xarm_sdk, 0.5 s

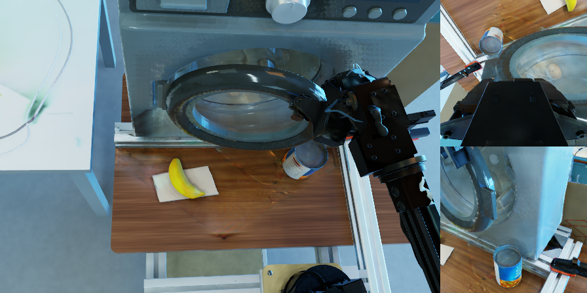R 229 38 304, 27 -5 -96, 33 94 5, 47. Camera -2 250 817, 34 -14 -93, -3 -99 13
arm.set_servo_cartesian([229.3, 38.4, 303.5, 177.1, 15.7, 159.7])
arm.set_gripper_position(777)

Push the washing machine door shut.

arm.set_servo_cartesian([258.2, 32.0, 302.0, 176.3, 16.4, 164.2])
arm.set_gripper_position(783)
